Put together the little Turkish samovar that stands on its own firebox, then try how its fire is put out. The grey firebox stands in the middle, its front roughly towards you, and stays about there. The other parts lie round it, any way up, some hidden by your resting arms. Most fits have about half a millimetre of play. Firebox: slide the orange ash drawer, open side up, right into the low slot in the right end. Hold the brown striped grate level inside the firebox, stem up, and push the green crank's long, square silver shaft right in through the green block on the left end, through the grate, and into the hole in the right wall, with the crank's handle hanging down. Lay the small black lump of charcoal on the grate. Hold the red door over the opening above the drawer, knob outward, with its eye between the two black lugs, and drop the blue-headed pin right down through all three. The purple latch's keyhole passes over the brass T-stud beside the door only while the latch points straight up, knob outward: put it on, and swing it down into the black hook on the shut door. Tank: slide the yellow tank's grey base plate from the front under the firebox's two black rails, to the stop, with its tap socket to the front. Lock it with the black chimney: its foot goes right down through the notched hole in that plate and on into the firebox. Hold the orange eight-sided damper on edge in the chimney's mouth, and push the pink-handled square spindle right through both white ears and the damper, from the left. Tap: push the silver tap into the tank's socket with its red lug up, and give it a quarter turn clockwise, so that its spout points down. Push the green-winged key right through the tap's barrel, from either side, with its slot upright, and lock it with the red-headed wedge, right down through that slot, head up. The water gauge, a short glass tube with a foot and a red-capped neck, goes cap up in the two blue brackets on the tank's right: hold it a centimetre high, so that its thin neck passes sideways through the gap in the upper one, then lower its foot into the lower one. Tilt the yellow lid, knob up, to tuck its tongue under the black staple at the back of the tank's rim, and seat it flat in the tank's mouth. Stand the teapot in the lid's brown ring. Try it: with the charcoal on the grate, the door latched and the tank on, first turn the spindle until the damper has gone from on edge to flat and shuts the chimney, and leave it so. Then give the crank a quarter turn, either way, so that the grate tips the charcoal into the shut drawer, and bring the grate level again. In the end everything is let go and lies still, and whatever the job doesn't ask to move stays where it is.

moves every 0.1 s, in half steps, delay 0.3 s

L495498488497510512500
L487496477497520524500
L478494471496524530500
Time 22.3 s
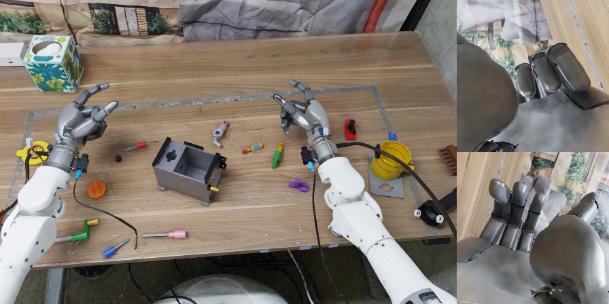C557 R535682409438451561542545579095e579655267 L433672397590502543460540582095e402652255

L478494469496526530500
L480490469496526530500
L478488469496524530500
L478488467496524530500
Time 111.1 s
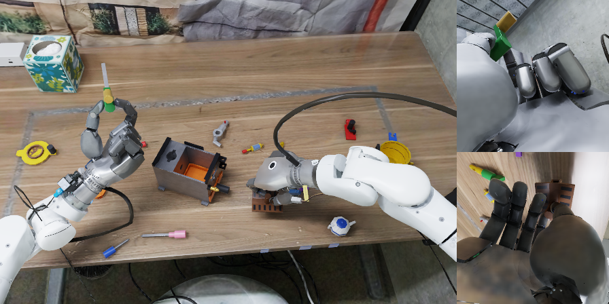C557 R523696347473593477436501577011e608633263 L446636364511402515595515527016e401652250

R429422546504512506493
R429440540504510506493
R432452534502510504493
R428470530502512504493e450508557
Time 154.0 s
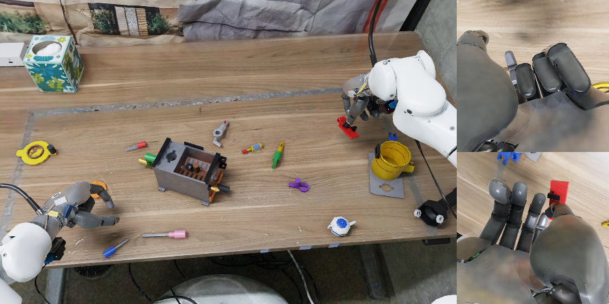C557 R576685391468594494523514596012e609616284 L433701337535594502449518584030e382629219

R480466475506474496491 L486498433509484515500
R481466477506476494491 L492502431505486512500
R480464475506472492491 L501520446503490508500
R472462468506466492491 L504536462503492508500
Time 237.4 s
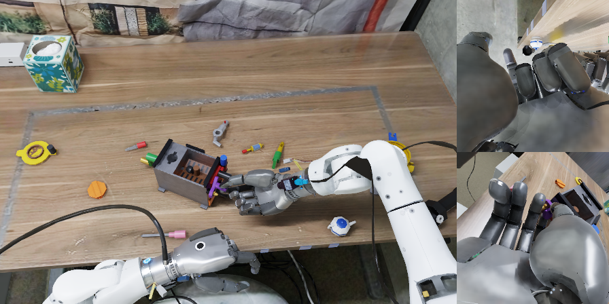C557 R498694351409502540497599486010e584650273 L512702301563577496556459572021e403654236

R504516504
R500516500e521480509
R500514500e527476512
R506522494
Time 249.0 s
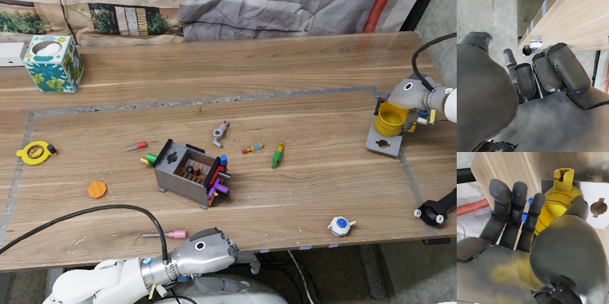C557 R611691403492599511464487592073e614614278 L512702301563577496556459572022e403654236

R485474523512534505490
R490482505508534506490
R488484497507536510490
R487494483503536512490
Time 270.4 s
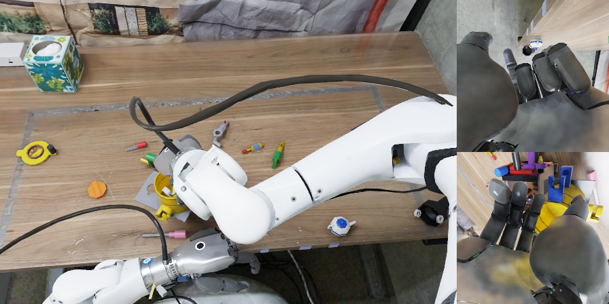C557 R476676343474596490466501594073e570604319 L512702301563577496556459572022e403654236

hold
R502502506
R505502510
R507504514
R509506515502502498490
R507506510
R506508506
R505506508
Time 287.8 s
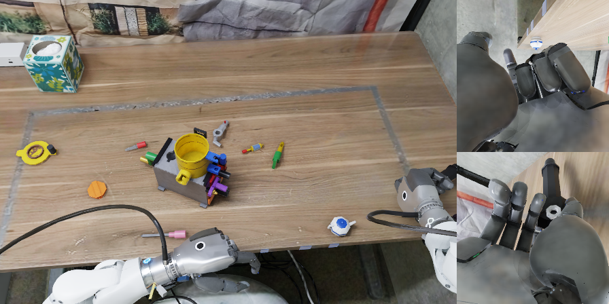C557 R615696352550581531448500585055e616618221 L512702301563577496556459572022e403654236

R439462546499496518490
R460466538501498510490
R462468536501498508490
R448472535497498514490
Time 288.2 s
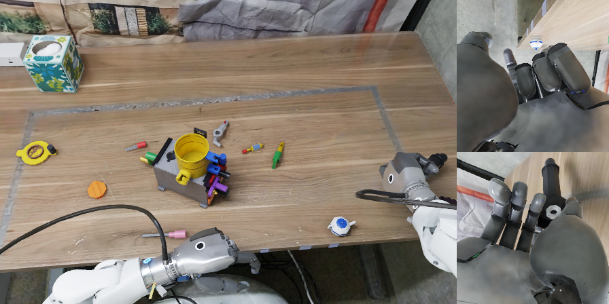C557 R605692358542586530447497585055e617619227 L512702301563577496556459572022e403654236

R435464540497496516490
R458468533499498508490
R458470531499498508490
R446472533497498512490
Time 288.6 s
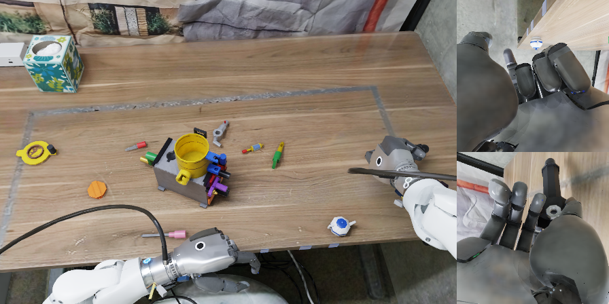C557 R596688364534590528447494585055e618620234 L512702301563577496556459572022e403654236

R435462540499496512490
R456468531502498506490
R454472529499498508490
R444474529495498512490
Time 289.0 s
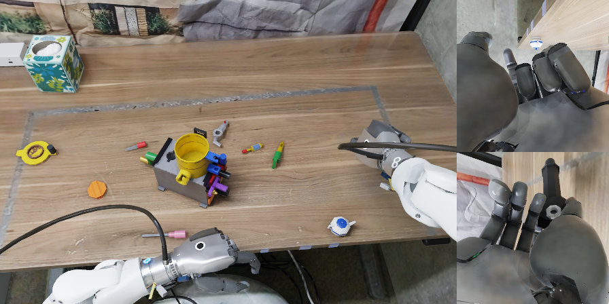C557 R586683369527593526448492585055e618621242 L512702301563577496556459572022e403654236

R435464538497498512490
R458470531500498506490
R454472529499498508490
R444472529497500512490e481526545
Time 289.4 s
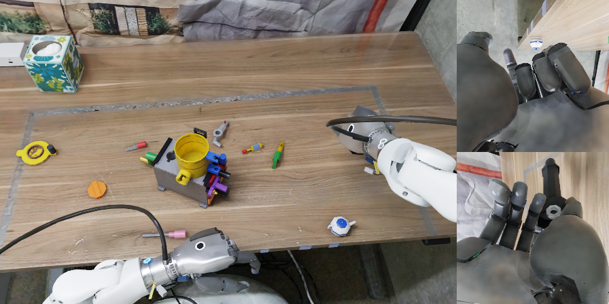C557 R576679374520595523448490585055e617622250 L512702301563577496556459572022e403654236

R432466534497498514490
R452472527499498510490
R452472525499500508490
R444474525495500510490
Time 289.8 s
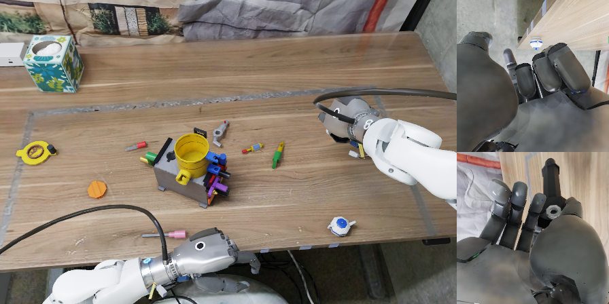C557 R566674379513597520448489585055e614625258 L512702301563577496556459572022e403654236

R428468532495498514490
R450472527499500510490
R448472523499500510490
R440474522495500512490
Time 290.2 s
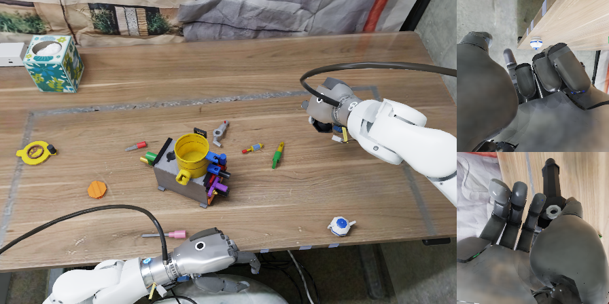C557 R556670383507598517449489585055e610629267 L512702301563577496556459572022e403654236

R428468528495498514490
R449474521497498510490
R449476519497498510490
R441476520495500510490
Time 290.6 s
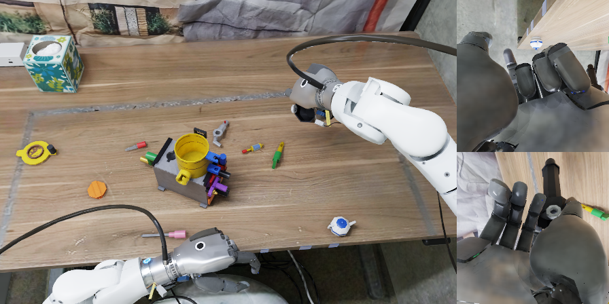C557 R548666386501599515450488586055e605632274 L512702301563577496556459572022e403654236

R424470523495500514490
R445474519497500510490
R447474517495500510490e480486539
R439474516493500512490e477482545
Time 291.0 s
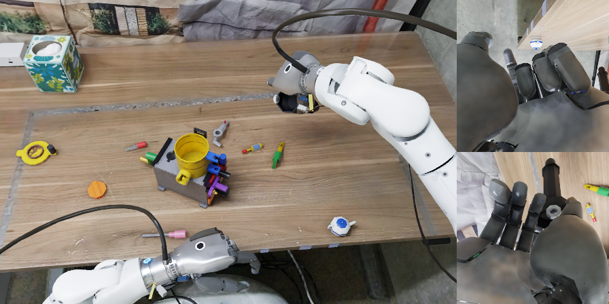C557 R535662390493599511451487586055e598633284 L512702301563577496556459572022e403654236

R427468519495500514490
R447478513497500510490
R445480511495500510490
R437478510491500511490e472484538
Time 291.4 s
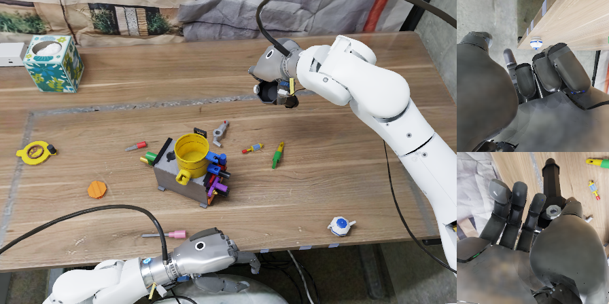C557 R524657393485599507453487587055e593632291 L512702301563577496556459572022e403654236

R421470511491500515490e467478544
R447476511498500508490
R445478507495500510490
R436480502491502513490
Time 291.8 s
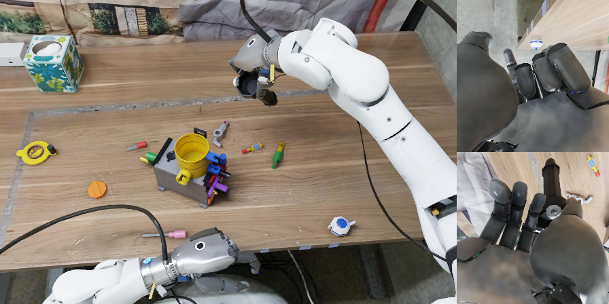C557 R513654395477597501454488588055e587631298 L512702301563577496556459572022e403654236

R422474501491502517490e468480534
R444480500495500512490e486476525
R448482499495500510490
R440482494489504513490
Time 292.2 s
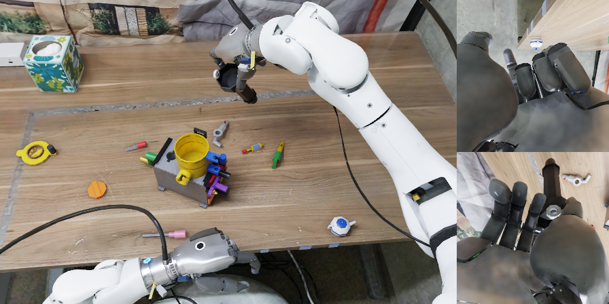C557 R501650395469595496457489590055e581629303 L512702301563577496556459572022e403654236

R423478487487502517490
R442482490493500512490e485482519
R449488481491502513490e495486512
R448490473489506515490
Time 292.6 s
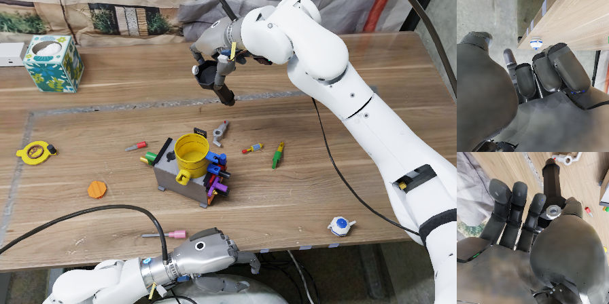C557 R490647394461591491459491591055e577626307 L512702301563577496556459572022e403654236

R432488462487504519490
R450492471491500513490
R464500462491502513490e508502497
R465504448487506517490e517508489
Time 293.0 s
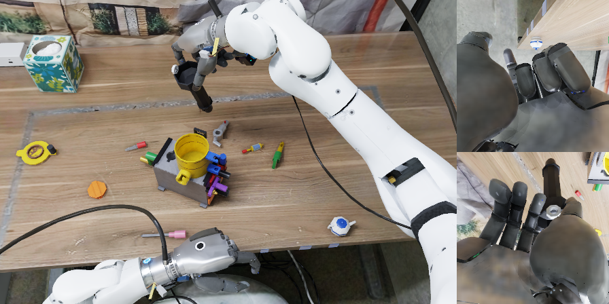C557 R482646391452587487463494593055e574626309 L512702301563577496556459572022e403654236

R464506438487506517490
R474504460493504512490
R484508463493502510490
R488506461493502510490e521504489
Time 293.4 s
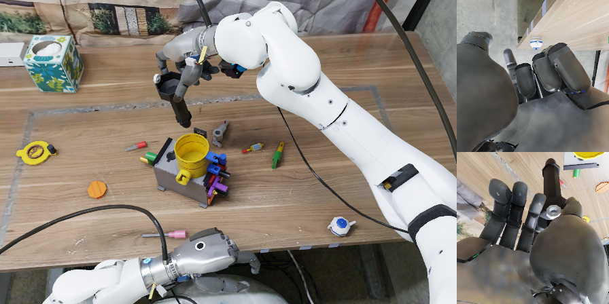C557 R474646382442580481466498594055e573627308 L512702301563577496556459572022e403654236

R489506459493502510490e527498492
R496506474498502506490
R497508486
R497516490
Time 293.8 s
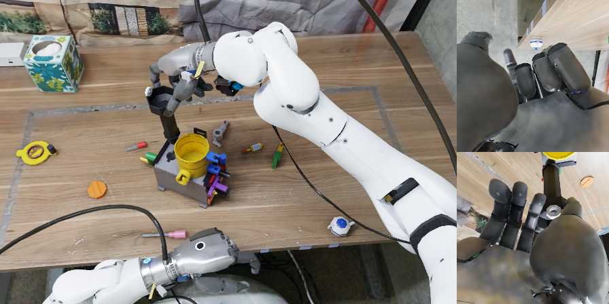C557 R471648374436573478469501595055e575631304 L512702301563577496556459572022e403654236

R498516494e512494499
R498516494e514492501
R500514498500500500490
R498512498
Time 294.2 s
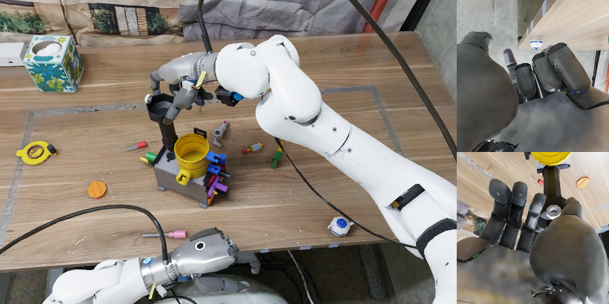C557 R470650371434572478469501595055e577631303 L512702301563577496556459572022e403654236

R498510496
R500508498
hold
hold
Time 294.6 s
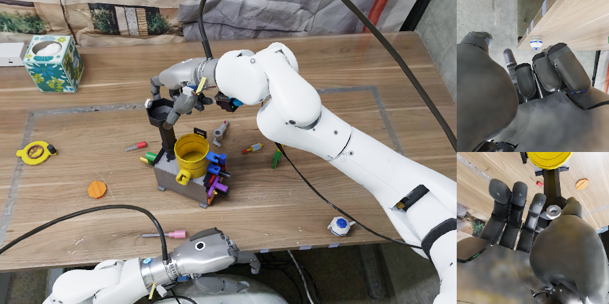C557 R470653371434572478469502595055e579631303 L512702301563577496556459572022e403654236

hold
R498500500502502504490
R498500498504504506490
hold
hold
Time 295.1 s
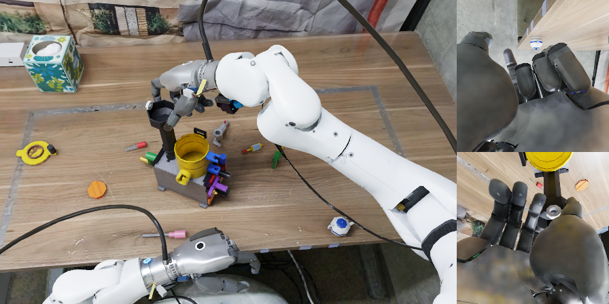C557 R470653371434572478470501595055e579631302 L512702301563577496556459572022e403654236

hold
R500496502
hold
hold
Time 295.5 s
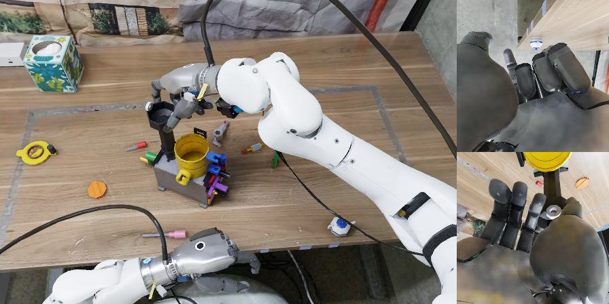C557 R470653370432571480471500596055e579633301 L512702301563577496556459572022e403654236

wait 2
R500504502
R500506502
R500512500
R500514500
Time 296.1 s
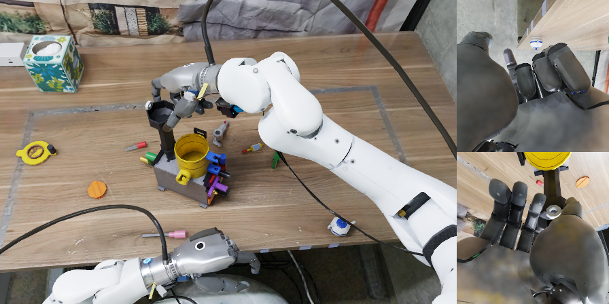C557 R470653371432570480471499596055e579633301 L512702301563577496556459572022e403654236

R502518498
R502518498
R500520498
R500520498
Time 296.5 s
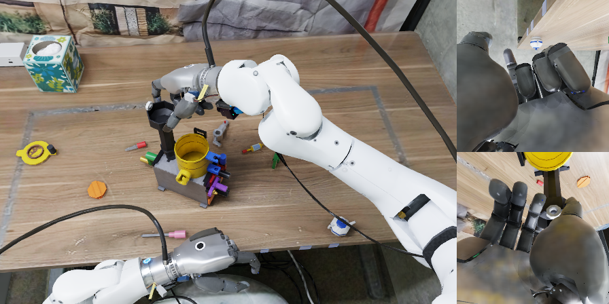C557 R470654371432570480471499596055e580633300 L512702301563577496556459572022e403654236

R500522500
R500524500
R502524502
R502520500
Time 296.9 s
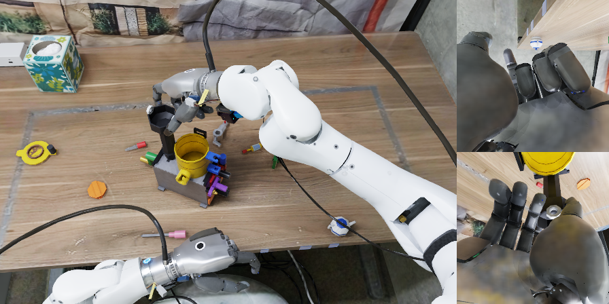C557 R470657370432570480471499596055e580634299 L512702301563577496556459572022e403654236

R502518500
R500518500
R500518502
R502520502
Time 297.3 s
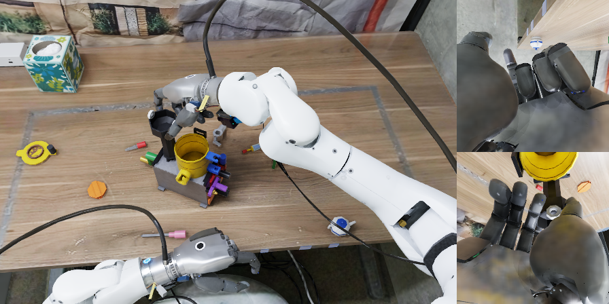C557 R470661370432570480471499596055e580635298 L512702301563577496556459572022e403654236

R504520502
R506520502
R506518504
R506518504
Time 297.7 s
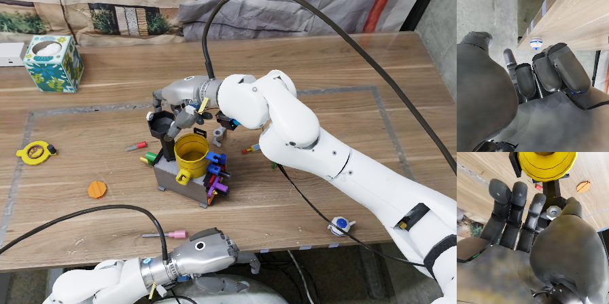C557 R469661370431570480470498595055e580636297 L512702301563577496556459572022e403654236

R506518502
R506518502
R506518504
R506518504
R506518502
R506518502
R506518502
R506518504
R506518504
R506514502498500498490
R506508502498498500490
R506504504498496502490
R506498504500496502490
R506500502
